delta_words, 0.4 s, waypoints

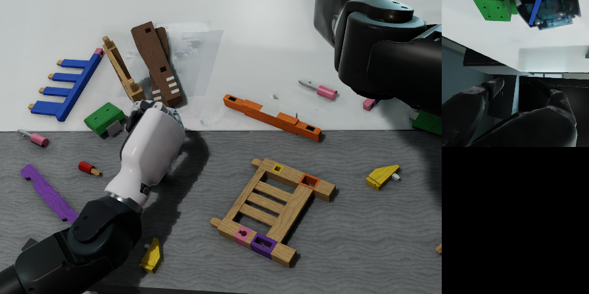R 92 512 577, 60 56 57, -75 13 65, 31, tips 3 87 173, 5 141 185, -7 91 119, -28 92 121, -46 95 119. L -240 647 599, -39 25 88, 88 -18 44, 18, tips 14 107 163, 16 150 169, 22 103 108, 41 105 108, 58 110 105. Camera 720, -15 77 62, 98 19 0

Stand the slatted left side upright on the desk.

R right 0 tipaway 0 open 4t500500500i500499500 L left 1 down 13 away 2 cw 1 tipleft 1 close 18t500500500i500500500
